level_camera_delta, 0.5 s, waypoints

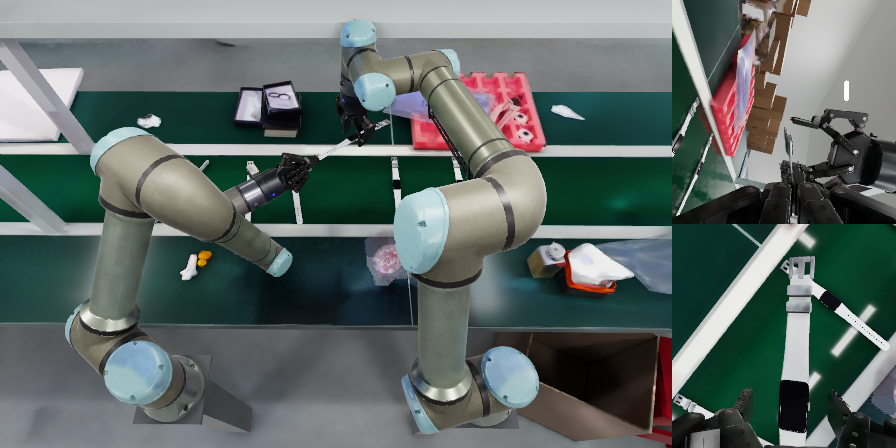R 43 846 785, 0 100 -1, 59 -1 -81, 64. L -65 854 705, 81 0 58, -13 -98 18, 4. Camera 1083, -1 86 51, 100 1 0

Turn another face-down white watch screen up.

R499500499501500500482 L500499500521500516496
